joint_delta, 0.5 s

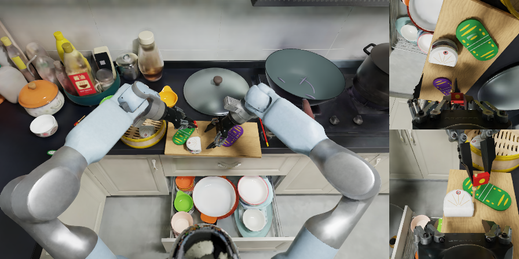R joints -103 -63 72 76 83 -14 -66, 529 -32 71, -3 57 -82, 100 5 0, 82. L joints 86 69 -55 -83 67 -17 -53, 554 18 146, 22 -65 -72, 95 31 2, 23. Camera 2 18 891, 58 0 -82, 0 -100 0

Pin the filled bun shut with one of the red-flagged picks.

R500500500500500500500501 L513536509564586508366477
